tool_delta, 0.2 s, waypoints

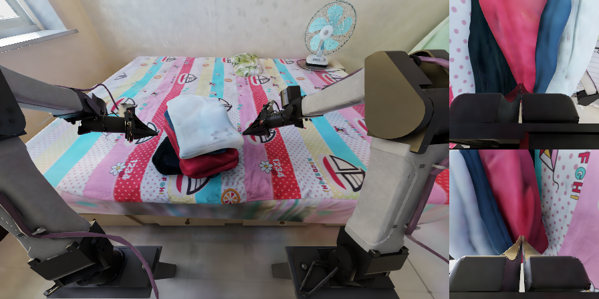R 86 376 427, -86 45 25, 44 89 -10, 0. L -271 358 401, 79 44 42, 41 -90 17, 0. Camera 468, 0 75 66, 100 0 0

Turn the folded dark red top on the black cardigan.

R465494533500500502500 L498499538500499496500
